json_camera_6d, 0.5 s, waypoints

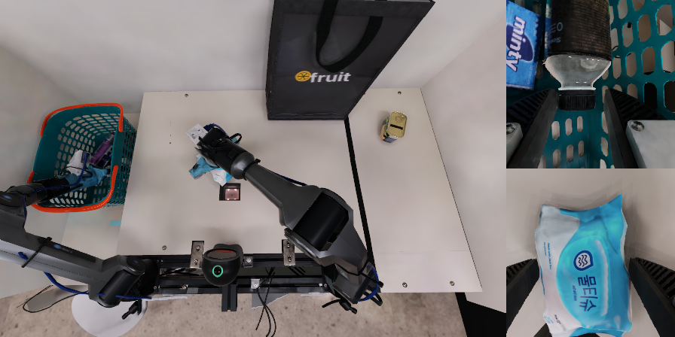R -124 -24 669, -17 10 98, 75 -63 20, 93. L -516 4 799, 51 -27 82, 81 -17 -56, 48. Camera 812, 0 -30 -95
{"right": {"position": [-0.124, -0.024, 0.669], "rotation": [-0.637, -0.770, -0.034, 0.751, -0.630, 0.198], "gripper": 0.093}, "left": {"position": [-0.516, 0.004, 0.799], "rotation": [-0.295, -0.946, -0.135, 0.810, -0.173, -0.560], "gripper": 0.048}}

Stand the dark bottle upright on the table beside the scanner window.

{"right": {"position": [-0.126, -0.021, 0.680], "rotation": [-0.633, -0.774, -0.031, 0.754, -0.625, 0.203], "gripper": 0.093}, "left": {"position": [-0.511, 0.004, 0.810], "rotation": [-0.285, -0.949, -0.136, 0.818, -0.167, -0.550], "gripper": 0.047}}
